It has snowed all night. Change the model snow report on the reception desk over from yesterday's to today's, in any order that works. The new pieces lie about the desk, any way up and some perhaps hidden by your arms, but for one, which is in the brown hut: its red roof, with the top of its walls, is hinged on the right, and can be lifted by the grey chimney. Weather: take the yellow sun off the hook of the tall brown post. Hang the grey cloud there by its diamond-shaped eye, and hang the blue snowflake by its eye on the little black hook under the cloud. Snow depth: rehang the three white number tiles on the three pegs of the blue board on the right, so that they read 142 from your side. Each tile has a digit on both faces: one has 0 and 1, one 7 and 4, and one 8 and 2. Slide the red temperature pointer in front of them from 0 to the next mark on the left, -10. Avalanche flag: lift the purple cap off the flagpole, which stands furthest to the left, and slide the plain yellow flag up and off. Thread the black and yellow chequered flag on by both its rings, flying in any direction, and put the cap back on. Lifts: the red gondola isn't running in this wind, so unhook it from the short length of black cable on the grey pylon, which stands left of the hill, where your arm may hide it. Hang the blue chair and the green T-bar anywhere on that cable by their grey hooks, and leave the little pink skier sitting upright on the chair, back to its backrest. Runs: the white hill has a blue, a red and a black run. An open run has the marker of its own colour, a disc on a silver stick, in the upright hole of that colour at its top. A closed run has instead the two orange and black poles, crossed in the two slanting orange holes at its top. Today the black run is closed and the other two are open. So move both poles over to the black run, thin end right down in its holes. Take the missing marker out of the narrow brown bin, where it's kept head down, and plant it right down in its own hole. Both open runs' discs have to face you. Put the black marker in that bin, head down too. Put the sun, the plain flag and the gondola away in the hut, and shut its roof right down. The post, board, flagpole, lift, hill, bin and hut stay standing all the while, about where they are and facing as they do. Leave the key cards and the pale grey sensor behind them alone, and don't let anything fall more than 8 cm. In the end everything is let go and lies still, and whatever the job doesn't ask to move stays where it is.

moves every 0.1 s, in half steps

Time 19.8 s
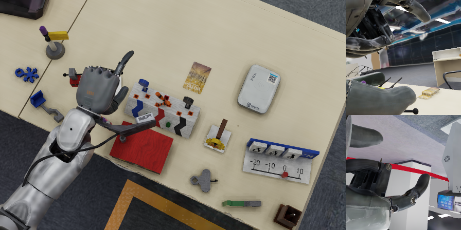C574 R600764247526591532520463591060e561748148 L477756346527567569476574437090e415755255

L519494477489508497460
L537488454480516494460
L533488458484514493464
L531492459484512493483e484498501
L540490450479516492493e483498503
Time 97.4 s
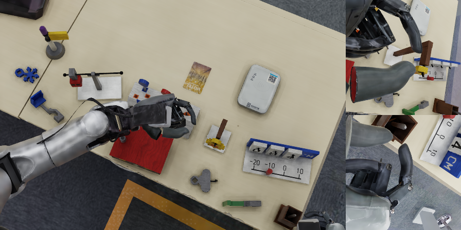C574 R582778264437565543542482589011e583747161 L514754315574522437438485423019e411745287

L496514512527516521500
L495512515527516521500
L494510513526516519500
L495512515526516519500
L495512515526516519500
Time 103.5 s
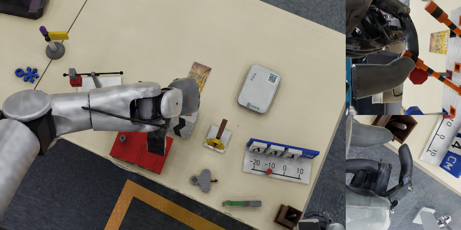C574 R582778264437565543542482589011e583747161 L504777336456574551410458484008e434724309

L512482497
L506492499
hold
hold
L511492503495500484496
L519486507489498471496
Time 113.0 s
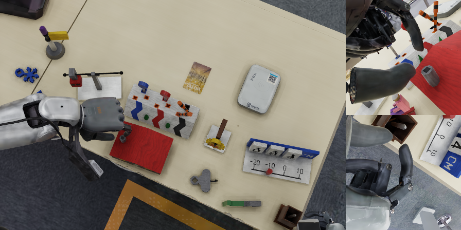C574 R582778264437565543542482589012e583747161 L471781316517598504403517483024e383726293

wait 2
L502512499498502501500
L503522498
L506526501
L506526501
L504526500
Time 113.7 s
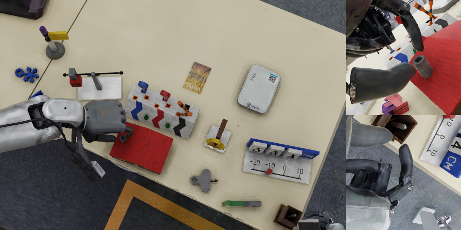C574 R582778264437565543542482589012e583747161 L471787316516599503403517483024e386728293

L506526499
L506516499499500498492
L506508499499500498492
L504504500500500500493
hold
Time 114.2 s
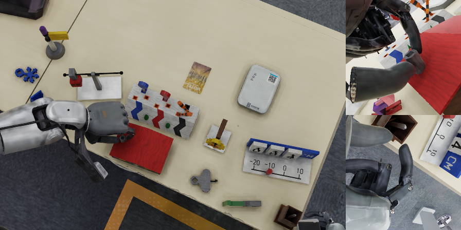C574 R582778264437565543542482589012e583747161 L472789316517599503403517483018e388730293

L503502501500502500491
L500500500500500500492
L500500500
hold
hold
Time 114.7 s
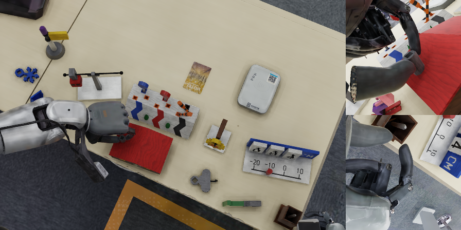C574 R582778264437565543542482589012e583747161 L473789316517598503403517484015e388730293

L504488500505500511490
L511474498509500525490
L514466496512502530490
L517466497513502529490
L520468497512500528490
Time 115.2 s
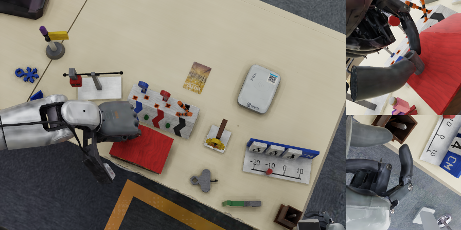C574 R582778264437565543542482589012e583747161 L475784315493599510401495483015e390728297

L523468495512500528490
L526470496512500528490
L527470495512500528490
L529472494511502529490
L531472493511502529490
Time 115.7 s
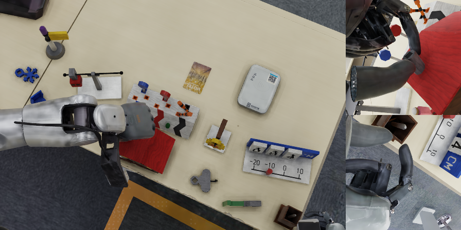C574 R582778264437565543542482589012e583747161 L480777314466592520407470481015e402729303

L525480494508500516490
L516488495504500507490
L511492498503500505490
L511490498503502505490e518486517
L509492499e509484515
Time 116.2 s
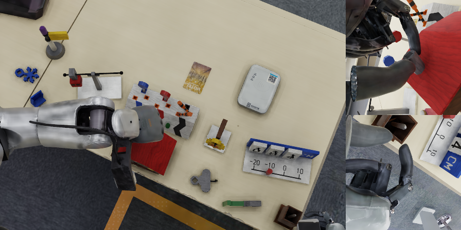C574 R582778264437565543542482589012e583747161 L483775312458588523409462480015e409729305

L505494504
L502498503
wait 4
L501498502500498500504
L501500502500498500514
L500500500499500498506
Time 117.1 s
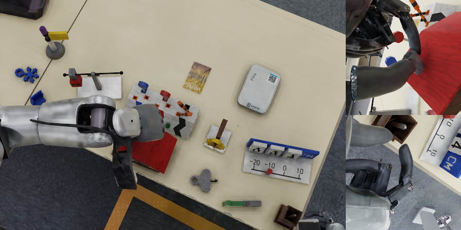C574 R582778264437565543542482589012e583747161 L484774313459588524409463480016e409728305

hold
hold
hold
hold
L498498497499500503512
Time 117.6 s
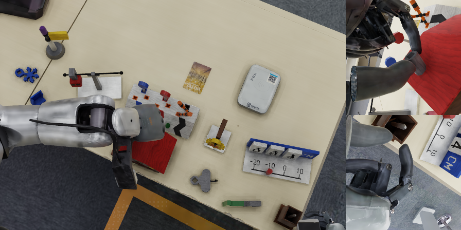C574 R582778264437565543542482589012e583747161 L483774313459588524409463480018e409728305

L496496498499500503513
L507482493500500500508
L515470491
L520464487e517488513
L519464488e517484516
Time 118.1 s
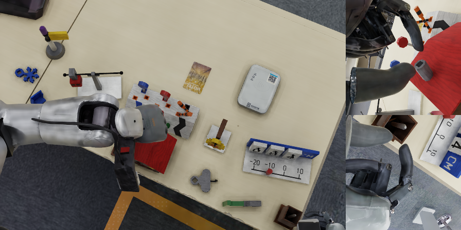C574 R582778264437565543542482589012e583747161 L485769311458588523410462480024e412728306

L511478498
L506492499
hold
hold
L499500503488500491500
L497500507473498484500
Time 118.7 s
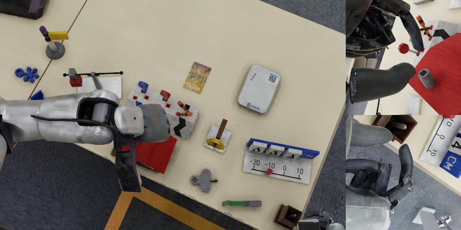C574 R582778264437565543542482589012e583747161 L487767310463591517408466483024e411726308

L487502517472496485500
L489500516472496485500e464472510
L492500517472496485500e469476507
L491502515472496485500
L490504514471496483500
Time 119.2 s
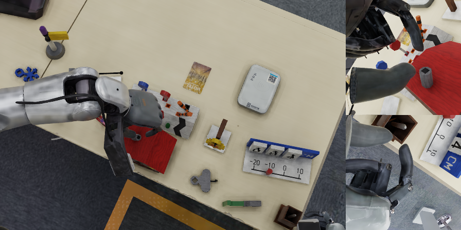C574 R582778264437565543542482589012e583747161 L485766313478597491403477489024e403721309

L490504514471496483500
L490504514471496483500
L492502514471496483500
L492504514471496483500
L491504512471496483500
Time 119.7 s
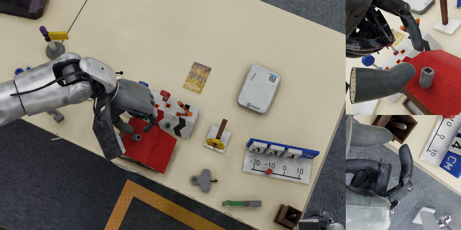C574 R582778264437565543542482589012e583747161 L483766316495593465401491491024e401721308

L494504509483498492500
L498504504
hold
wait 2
L501510494498498501500
L501520490
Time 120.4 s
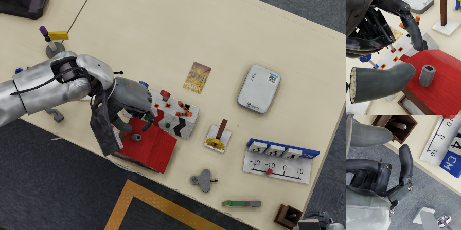C574 R582778264437565543542482589012e583747161 L483768317497592460401493491024e401722308

L500526488
L497526488
L497526488
L499526487
L501518490500500500494
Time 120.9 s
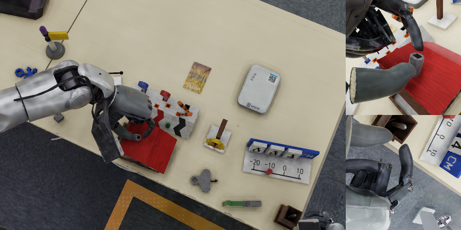C574 R582778264437565543542482589012e583747161 L483773314497592460401493490024e401724306

L502510496500500500494
L502506499500498500494
L502504499500500500495
L501502497500500500490e500490507
L502500499500500500491e500490507
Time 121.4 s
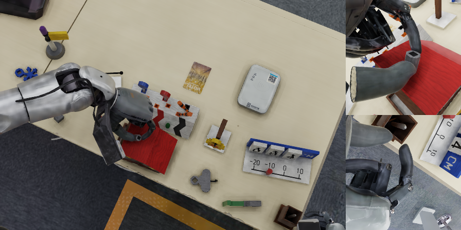C574 R582778264437565543542482589012e583747161 L484775313498592460401493490017e401724306

L498500501500500500494
L498500501500500500494
L498500501500500500494
L510492496504498514490
L521486492509498525490
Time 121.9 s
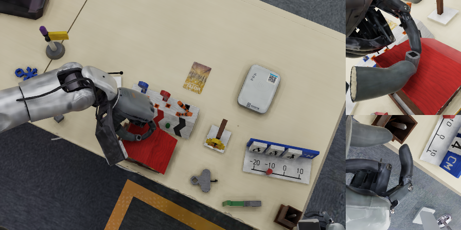C574 R582778264437565543542482589012e583747161 L484774313491592461402486488017e403723307

L530480488511500526490
L533482489511498526490
L535484488511498529490
L535486488511498529490
L535488488510500527490
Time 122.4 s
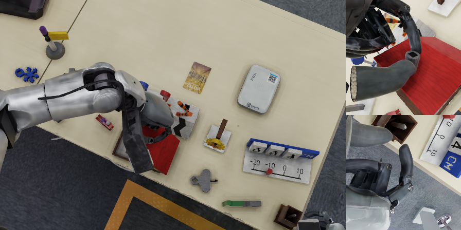C574 R582778264437565543542482589012e583747161 L492771310468590470409462484016e415723310

L531490490509500523490
L524494493507500515490
L518496496504498514504
L517496497504498514500e533474515
L517496497505500511500e530468519
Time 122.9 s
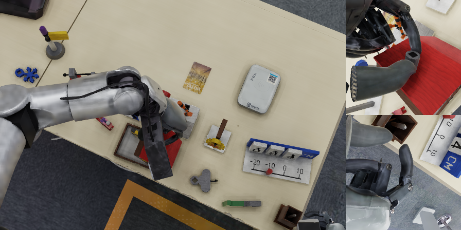C574 R582778264437565543542482589012e583747161 L497770308455585474416450481016e425722312

L513498499506500513500
L511498498504500510500
L508498498501500506500
L508498498501500506500e515480509
L508500498501500506500e518476510
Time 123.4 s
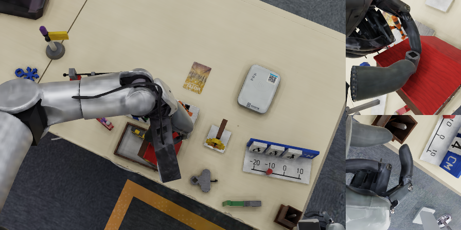C574 R582778264437565543542482589012e583747161 L500769308449582476420444479016e430718313

L506500499504500507500
L504500500
hold
hold
hold
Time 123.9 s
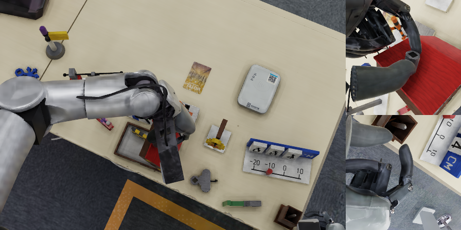C574 R582778264437565543542482589012e583747161 L500769308447581477421442478016e432717314

L500500500500500500514
L500500500500500500507
hold
hold
hold
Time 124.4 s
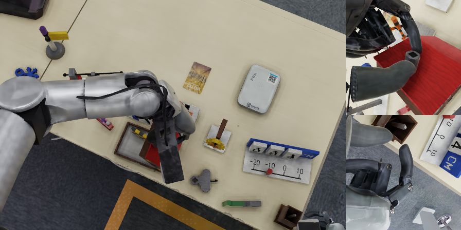C574 R582778264437565543542482589012e583747161 L500769308447581477421442478018e432716314

L498496501500500500512
L498494501500500500512
L507482503500500500508
L516472507
L523466511e522464512
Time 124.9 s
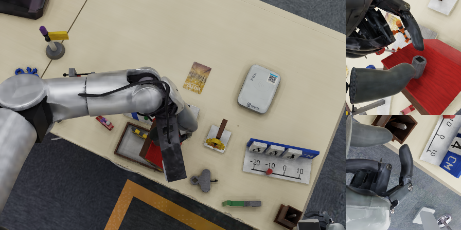C574 R582778264437565543542482589012e583747161 L502766308447581476421442479025e434715314

L523466511e523460514
L512478509
L504492502
hold
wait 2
L472474512
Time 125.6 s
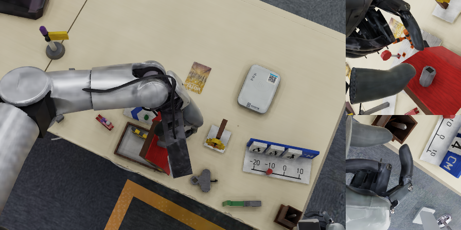C574 R582778264437565543542482589012e583747161 L504761310447581476421442479025e435709316

L443446526
L436450542505496497500
L442466543510496496500
L450478538508496498500e445468510
L451488542510496494500e442474505
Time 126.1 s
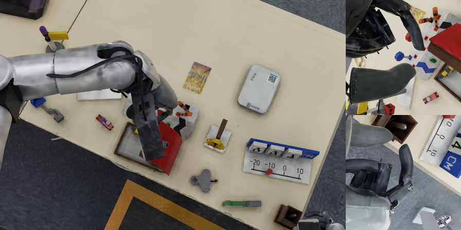C574 R582778264437565543542482589012e583747161 L489752319449584479421445474026e420702320

L445496548513494494500
L448500541511494495500
L454504543512494493500
L450508545512492493500
L451510542511492495500
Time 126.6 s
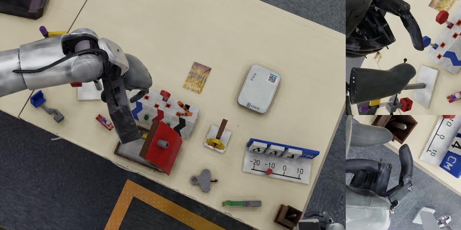C574 R582778264437565543542482589012e583747161 L476753331455588486420453464026e406701318

L452510544511494495500e453516482
L449510548512494493500e452520480
L451512542510492494500
L452510541513492494500
L450510545515492493500
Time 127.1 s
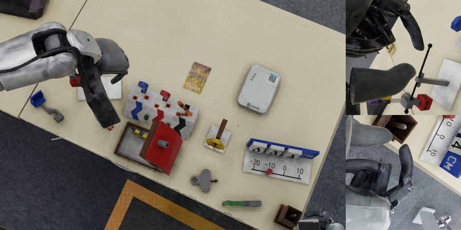C574 R582778264437565543542482589012e583747161 L464756343461592495420463454026e395703314

L449512543511494495500
L449512543511494495500
L447512547513492494500e466510479
L449512543511492495500e470514478
L451512542510492494500
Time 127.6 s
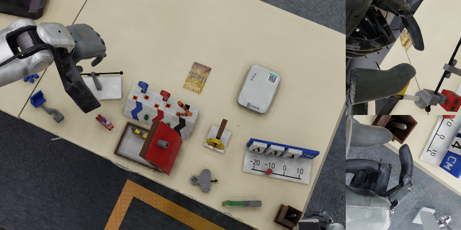C574 R582778264437565543542482589012e583747161 L452758354466594503421473446026e387703310

L447512547512492493500
L448512546513492494500
L449512543511492495500
L446514545511492495500
L446514545511492495500
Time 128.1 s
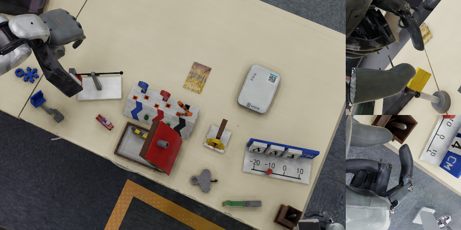C574 R582778264437565543542482589012e583747161 L440761366471595512423484438026e382702307

L449514543511494495500
L449512543511494495500
L450512540511492495500
L468508524508494498500
L475506520506496499500
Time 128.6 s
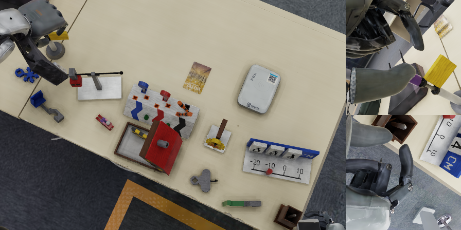C574 R582778264437565543542482589012e583747161 L429763375474595519426493433026e380703305

L476504522506498499500
L476506522506498499500
L484504517
L487504513503498498500
L490502511
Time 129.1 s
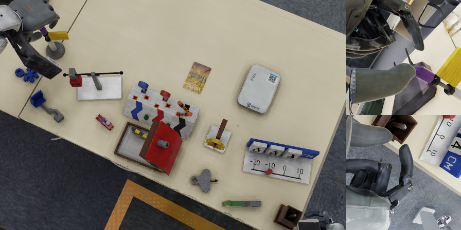C574 R582778264437565543542482589012e583747161 L424764380475594523427497432026e381704305

L489504509502498499500
L492502510
L492502510503498498500
L492502510
L493502504
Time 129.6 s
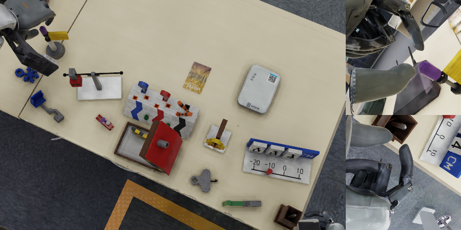C574 R582778264437565543542482589012e583747161 L422765382476594524428499431026e381705306

hold
hold
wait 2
L502510503
L503520505
L500524504
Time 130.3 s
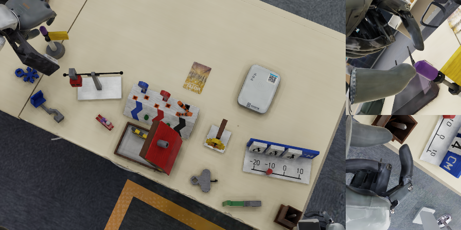C574 R582778264437565543542482589012e583747161 L422767383477594524428500431026e383706306

L496526505
L493526504
L493528504
L498518504501500502490
L501510502501500502490
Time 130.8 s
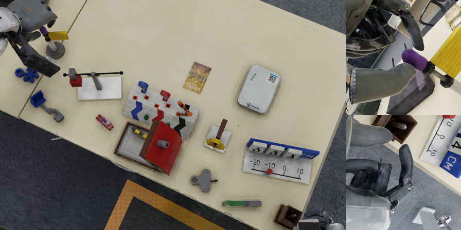C574 R582778264437565543542482589012e583747161 L421772384476594525428500431024e386709307

L501504502500500500492
L498504501
L500502500500500500490
L500502500500500500491
L500502500500500500495
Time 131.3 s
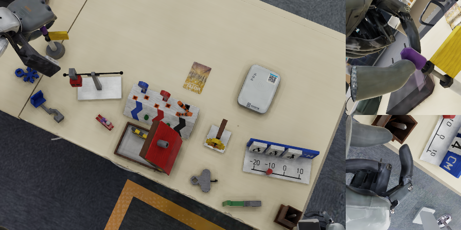C574 R582778264437565543542482589012e583747161 L421772385477594525428500431015e386709307

L500502500500500500495
L500502500500500500495
L500492500
L502480499
L500474500
L499472503
